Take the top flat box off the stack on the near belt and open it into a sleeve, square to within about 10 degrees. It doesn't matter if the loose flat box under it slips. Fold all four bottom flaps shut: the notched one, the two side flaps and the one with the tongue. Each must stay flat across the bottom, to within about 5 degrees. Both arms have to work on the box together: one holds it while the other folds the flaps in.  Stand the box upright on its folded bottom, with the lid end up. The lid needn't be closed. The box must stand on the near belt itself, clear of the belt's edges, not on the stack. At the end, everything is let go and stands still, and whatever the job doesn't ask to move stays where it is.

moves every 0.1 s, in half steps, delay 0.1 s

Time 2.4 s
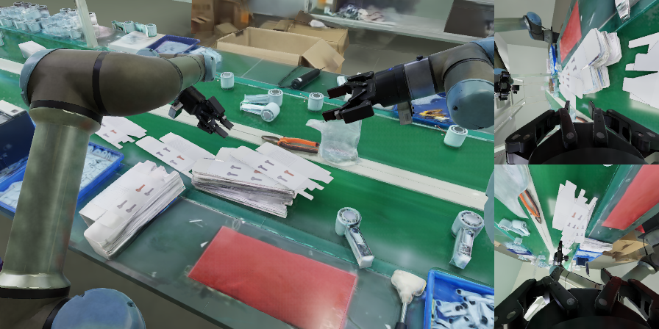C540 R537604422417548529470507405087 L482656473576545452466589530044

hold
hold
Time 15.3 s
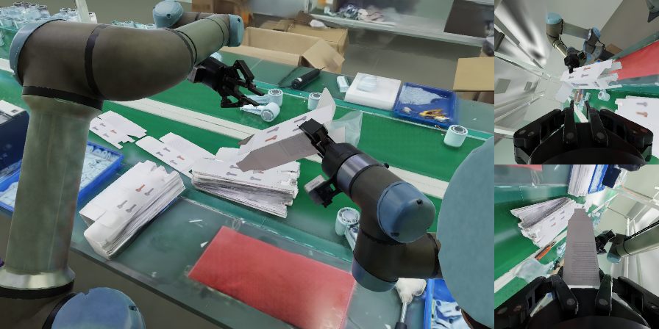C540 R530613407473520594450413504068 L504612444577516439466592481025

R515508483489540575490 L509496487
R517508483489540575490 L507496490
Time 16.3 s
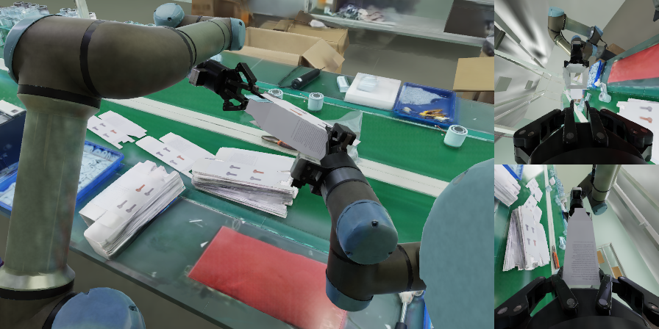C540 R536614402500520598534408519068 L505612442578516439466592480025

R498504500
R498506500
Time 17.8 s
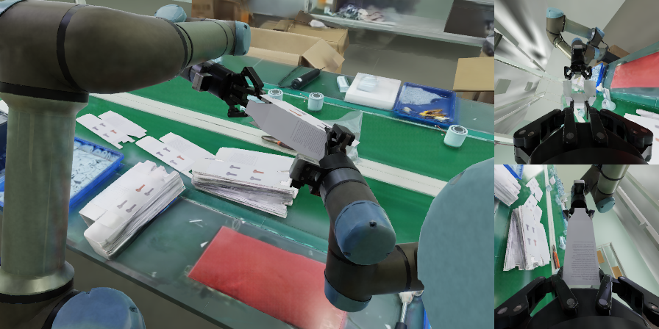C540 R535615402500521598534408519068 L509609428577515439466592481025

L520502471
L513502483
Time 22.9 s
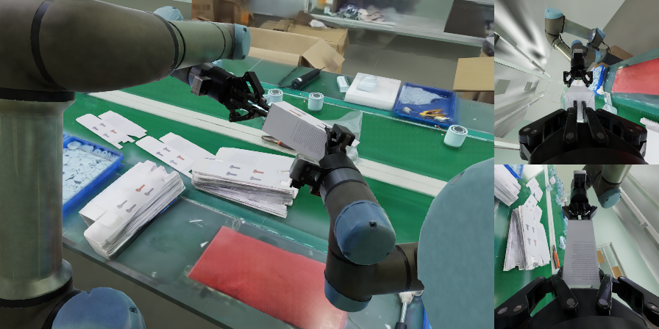C540 R535615402500521598534408519068 L510607420578516439466592481012

L487498509
L475496518
R504500506499496492490 L445490544500500500540
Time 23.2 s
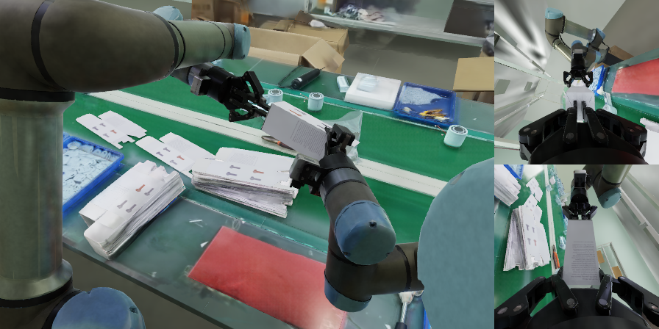C540 R535615402500521598534408519068 L509607421578516439466592481012

R509500513495492482490 L423486561500500500540
R520500529491484459490 L402474559500500500540
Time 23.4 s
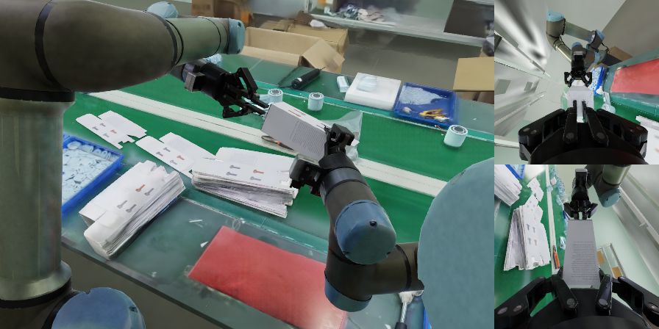C540 R535615402499522598531407521068 L504606425578516439466592481019

R527498540488480443490 L395466545500502500540
R533500548487474429490 L416466520500500500540
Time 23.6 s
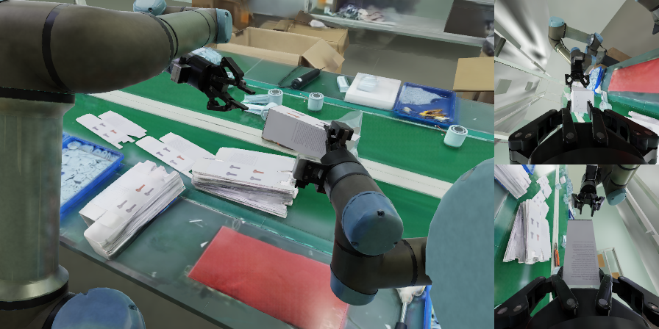C540 R537615405497525597517405525068 L495603430578516439466592481042

R533500550487472427490 L439472506500500500539
R534500553485472425490 L472486496500500500527
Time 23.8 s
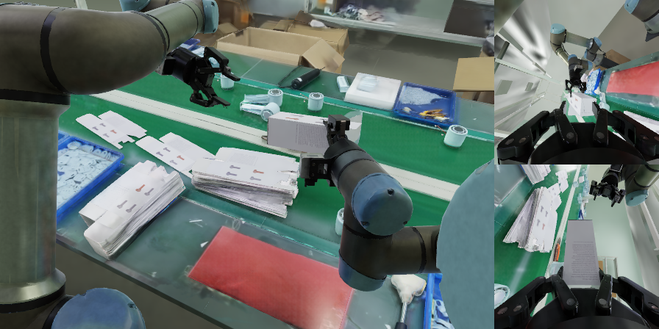C540 R540615410495530595493405530068 L487600432578516439466592481066

R534498553485472425490 L486492499500500500516
R536498553485472423490
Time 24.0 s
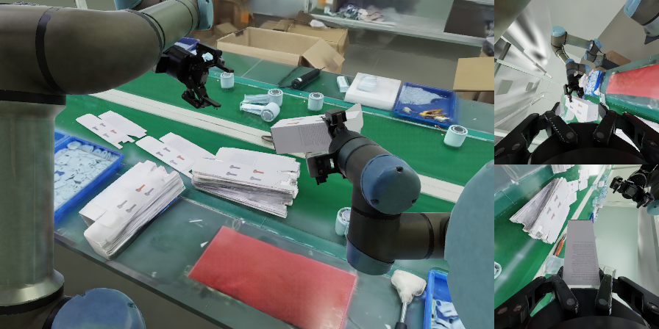C540 R543616414495536593468411532068 L485599431578516439466592480085

R536498553487472425490
R536500553487472425490
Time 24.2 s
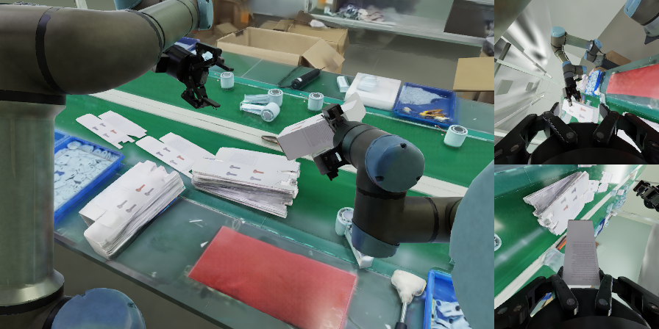C540 R546616419496541591445423532068 L485599431578516439466592480087

R536506553485472425490
R536514553483472423490
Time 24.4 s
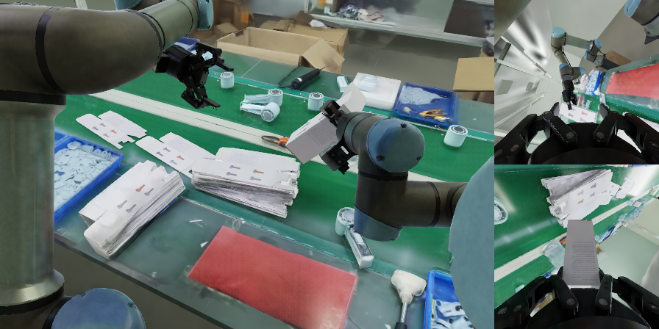C540 R549615424498546589425440529068 L485599431578516439466592480087

R536520555483474423490
R536548555485474427490
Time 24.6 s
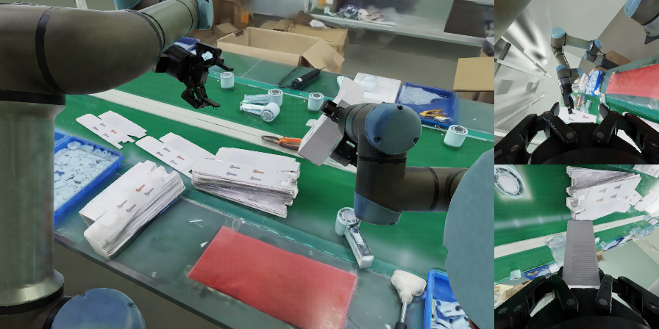C540 R552617429502550586411462524068 L485599431578516439466592480087

R532570554487474431490
R521600538491482455490
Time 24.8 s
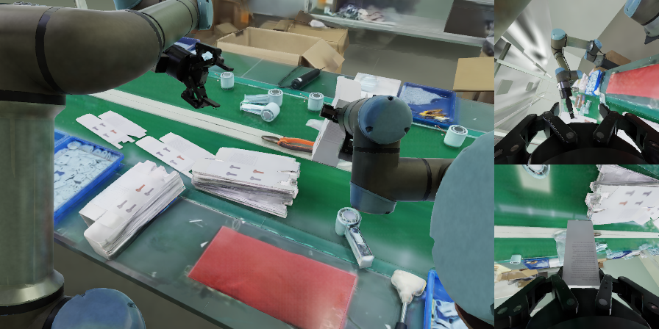C540 R555621434507553584403485517068 L485599431578516439466592480087

R514608525496492478490
R503614510
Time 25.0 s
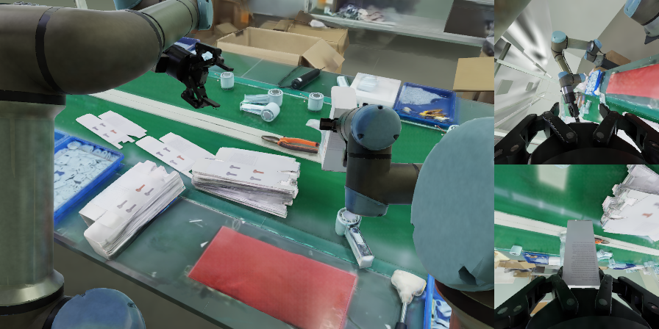C540 R557630438510554584401499512068 L485599431578516439466592480087

R503612510
R504586504
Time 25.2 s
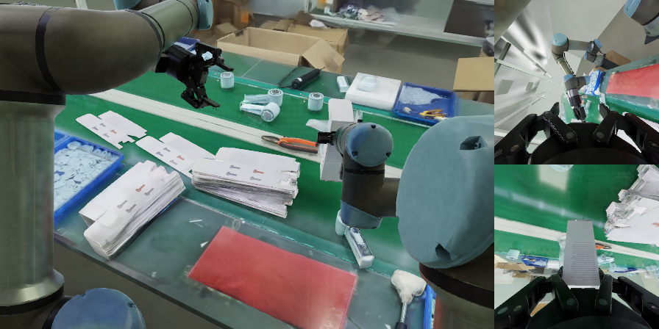C540 R557640439510554583401500512068 L485599431578516439466592480087

R502562502
R502532498
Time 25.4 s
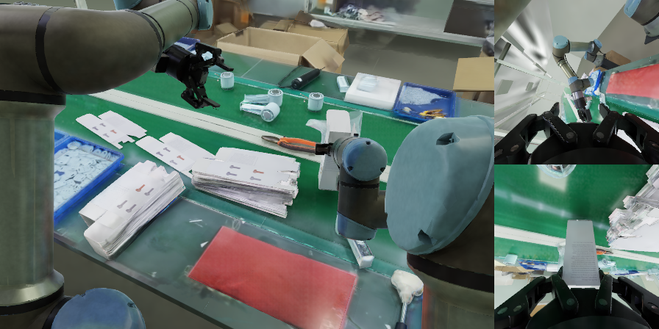C540 R557647439510554583401500512068 L485599431578516439466592480087

R502524498
R502510498
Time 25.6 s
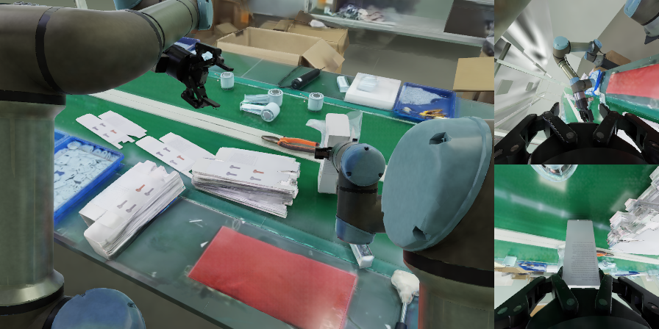C540 R557650439510554583401500512068 L485599431578516439466592480087

R502506500
hold
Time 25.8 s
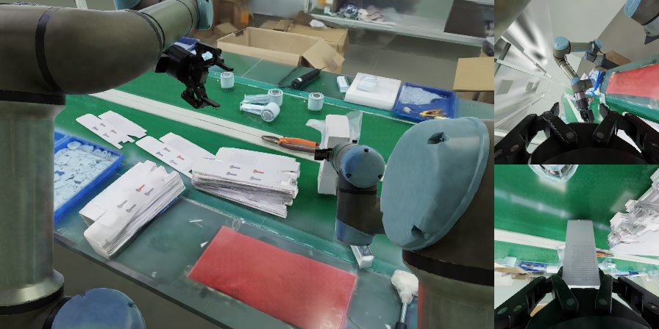C540 R557651439510554583401500512068 L485599431578516439466592480087

R502504500
hold
hold
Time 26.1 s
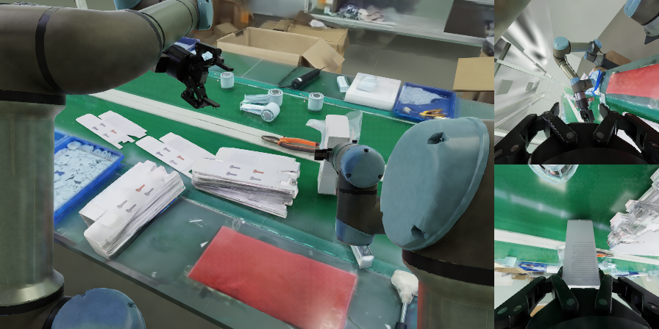C540 R557651439510554583401500512068 L485599431578516439466592480087

hold
hold
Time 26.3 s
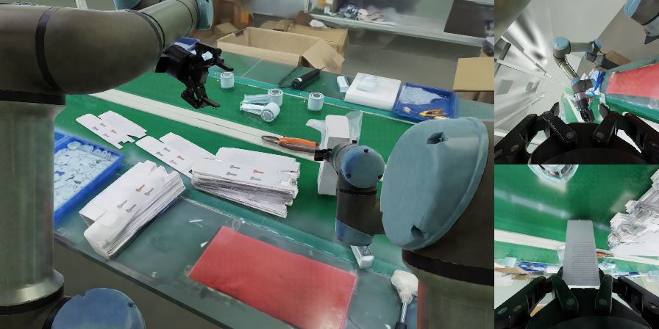C540 R557651439510554583401500512068 L485599431578516439466592480087

R502504500
R502506500
R500506500
R500506500
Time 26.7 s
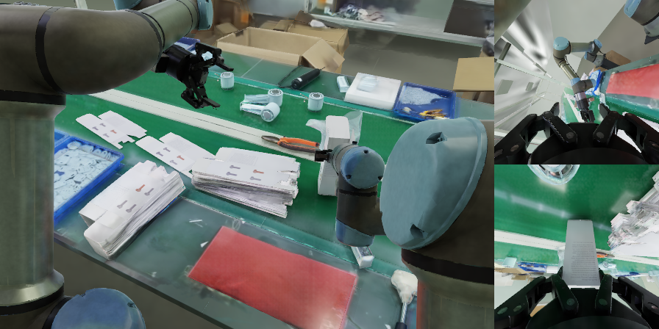C540 R558652439510554583401500512068 L485599431578516439466592480087

R500506500
R500506500
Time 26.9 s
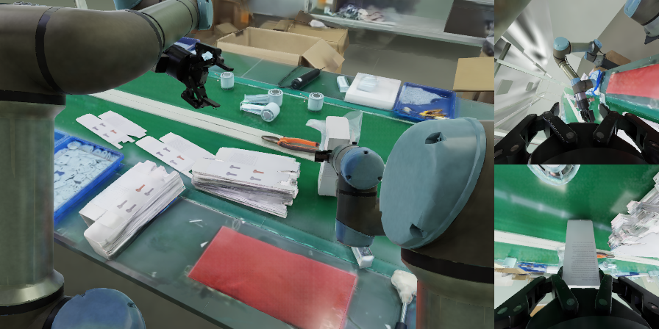C540 R558652439510554583401500512068 L485599431578516439466592480087

R500506500
R500506500
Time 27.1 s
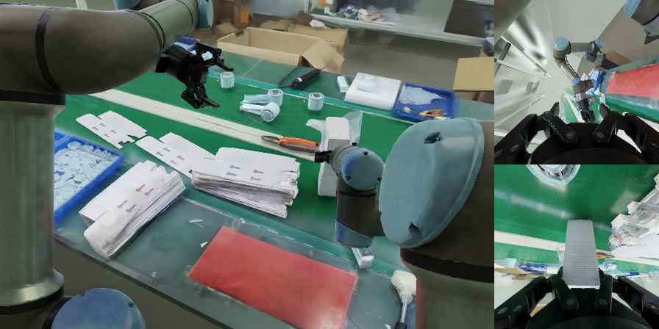C540 R558653439510554583401500512068 L485599431578516439466592480087

R500506500
R500506500
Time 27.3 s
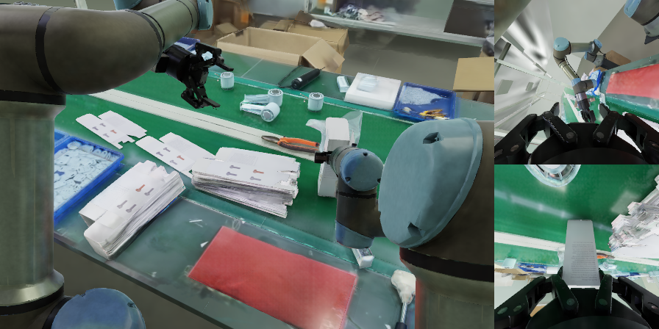C540 R558653439510554583401500512068 L485599431578516439466592480087

R500506500
R500506498
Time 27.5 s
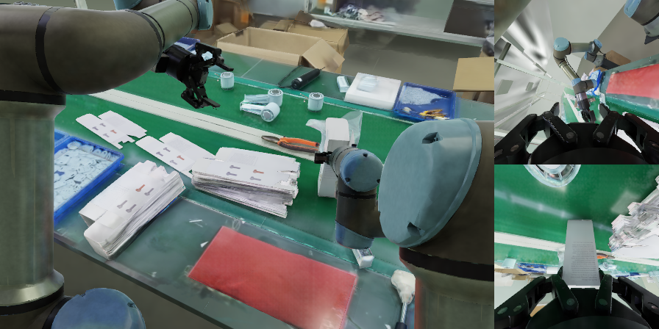C540 R558653439510554583401500512068 L485599431578516439466592480087

R500500500
hold
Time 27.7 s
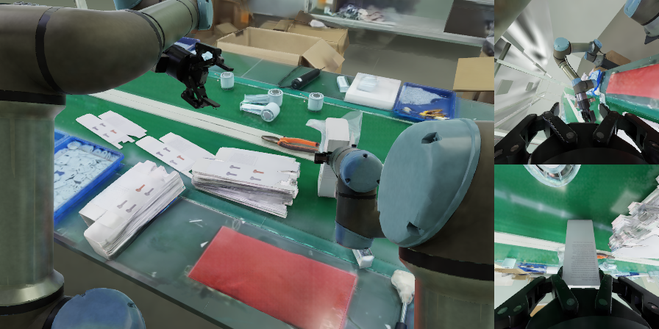C540 R558653439510554584401500512068 L485599431578516439466592480087

R500498500
R500496498
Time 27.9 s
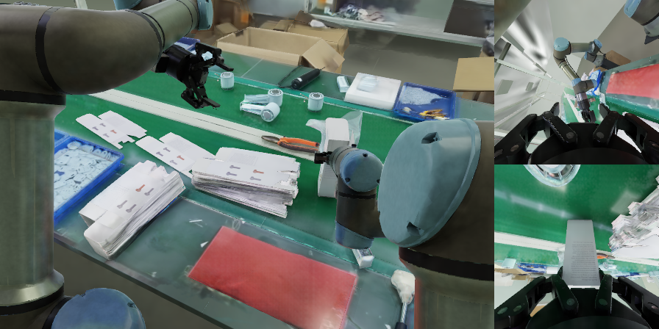C540 R558653439510554583401500512068 L485599431578516439466592480087

R498494498
R498494498
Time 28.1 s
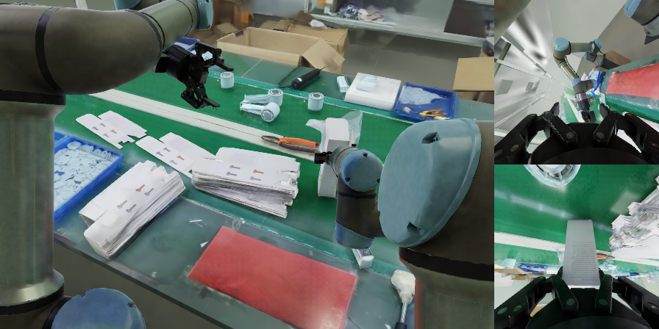C540 R558653439510554583401500512068 L485599431578516439466592480087

R498496498
hold
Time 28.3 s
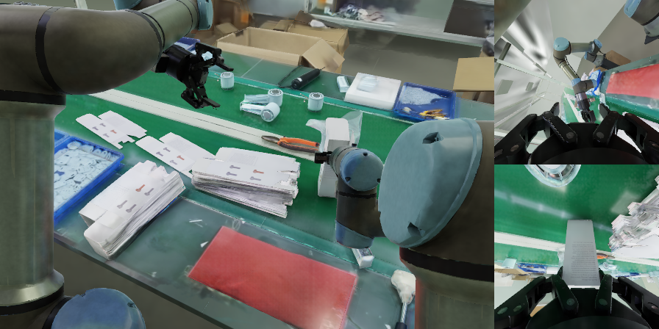C540 R558653439510555583401500512068 L485599431578516439466592480087

hold
R500496500
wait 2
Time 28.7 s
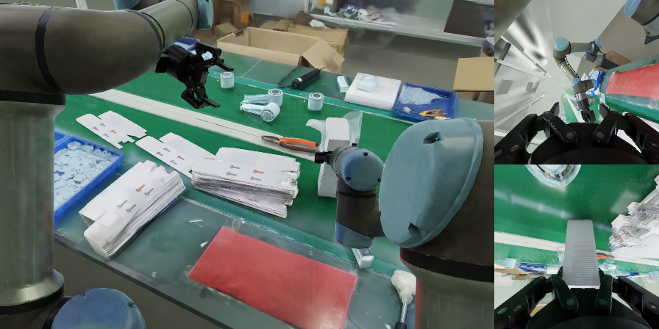C540 R558653439510554583401500512068 L485599431578516439466592480087

hold
hold
R500500500500500500520
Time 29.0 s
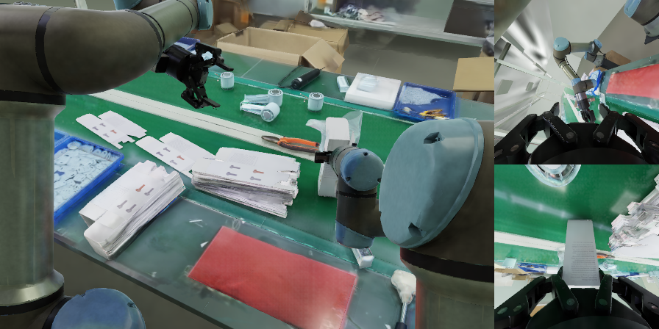C540 R558653439510554583401500512068 L485599431578516439466592480087

R500500500500500500520
R500500500500500500520
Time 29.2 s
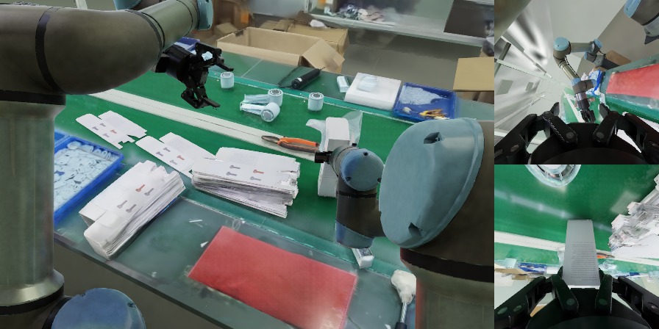C540 R558653439510554583401500512070 L485599431578516439466592480087

R500500500500500500515
R499492490
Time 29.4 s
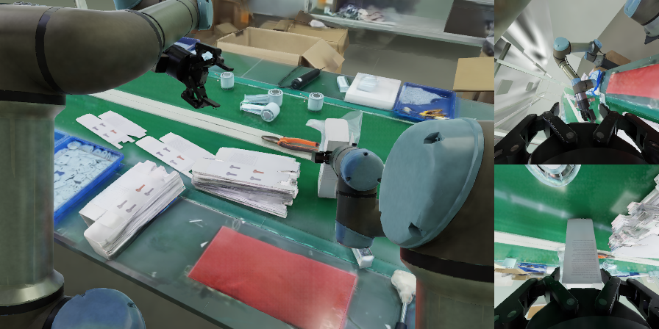C540 R558653439510554583401500512086 L485599431578516439466592480087

R497486480
R493470453
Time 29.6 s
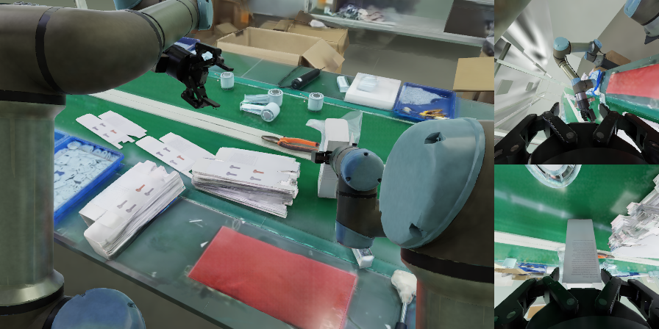C540 R558652438510555583401500512087 L485599431578516439466592480087

R491458433
R490446419
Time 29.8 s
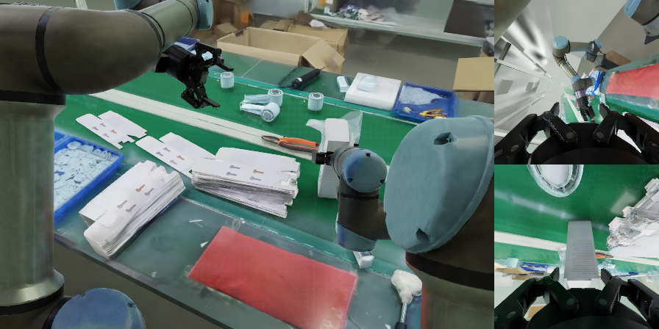C540 R557650434510555583401500512087 L485599431578516439466592480087

R490446421
R492460441
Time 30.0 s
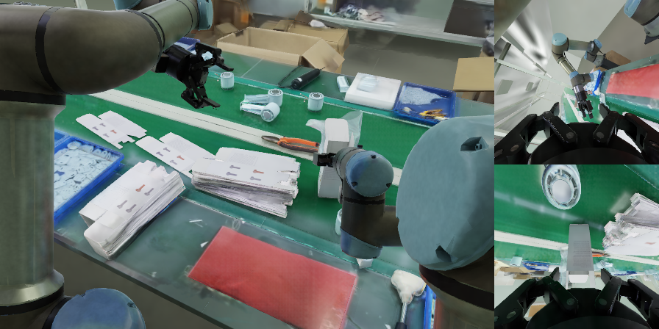C540 R556645426510555583401500512087 L485599431578516439466592480087

R495474458
R497490482
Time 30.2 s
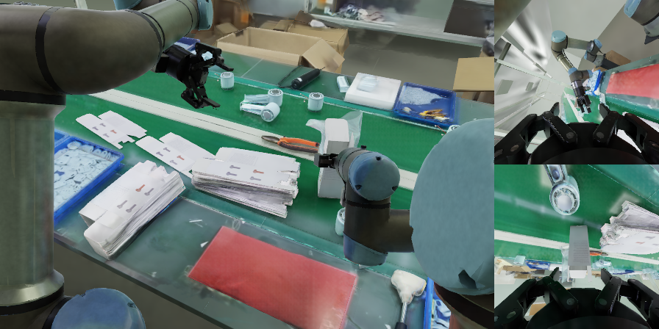C540 R556641421510554583401500512087 L485599431578516439466592480087

R499496492
hold
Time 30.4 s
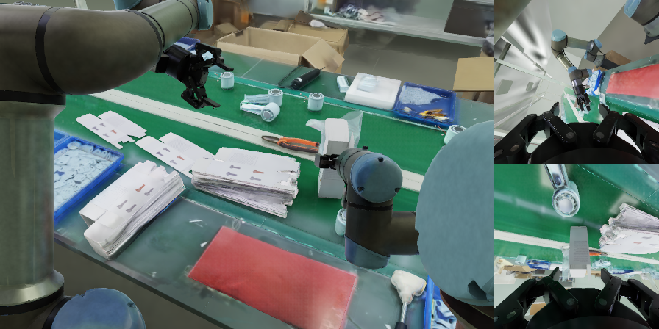C540 R555640419510554583401500512087 L485599431578516439466592480087

hold
hold
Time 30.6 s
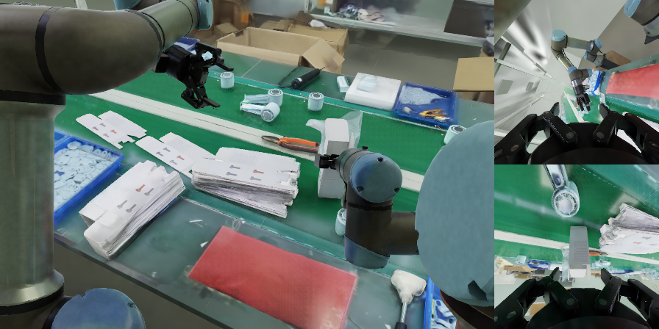C540 R555640419510554583401500512087 L485599431578516439466592480087

hold
hold
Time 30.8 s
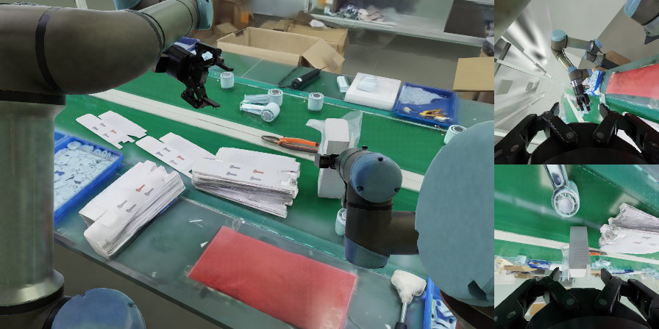C540 R555640419510554583401500512087 L485599431578516439466592480087

hold
hold
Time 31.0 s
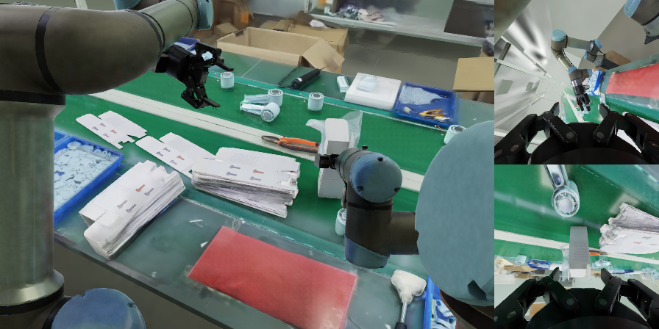C540 R555640419510554583401500512087 L485599431578516439466592480087

hold
hold
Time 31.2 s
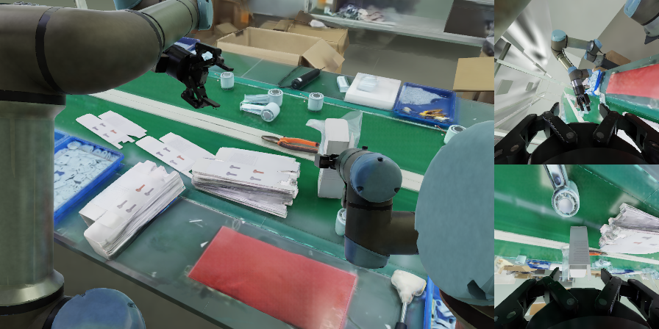C540 R555640419510554583401500512087 L485599431578516439466592480087

hold
hold
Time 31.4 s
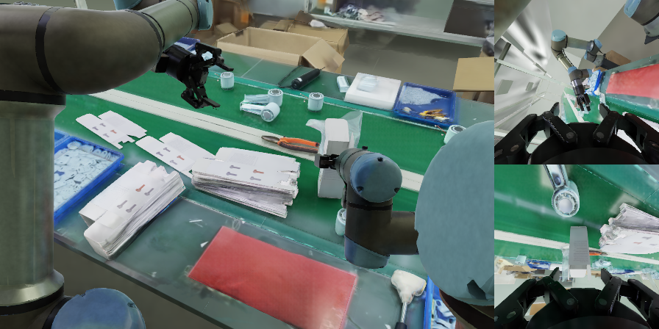C540 R555640419510554583401500512087 L485599431578516439466592480087

hold
hold
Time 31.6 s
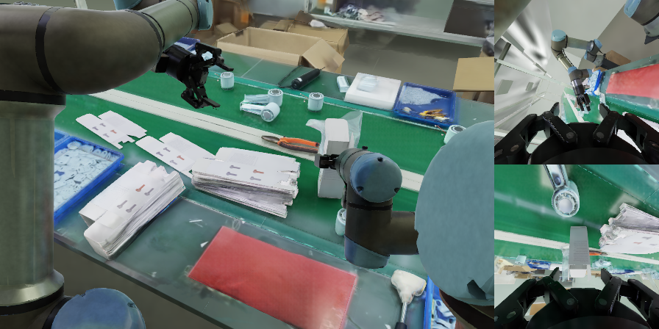C540 R555640419510554583401500512087 L485599431578516439466592480087

done
